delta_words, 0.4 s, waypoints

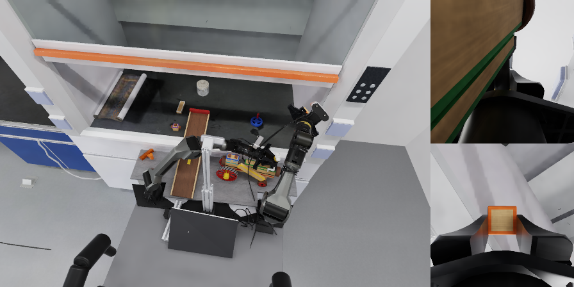R 371 719 667, 33 34 88, -71 -53 47, 31. L 295 963 579, 83 -18 -53, 55 3 84, 22. Camera 1108, 1 82 58, 100 -1 0

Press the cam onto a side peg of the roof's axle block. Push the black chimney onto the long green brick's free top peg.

R right 1 tipnear 1 close 15 L right 1 down 23 away 3 tipaway 1 ccw 1 tipleft 3 close 16
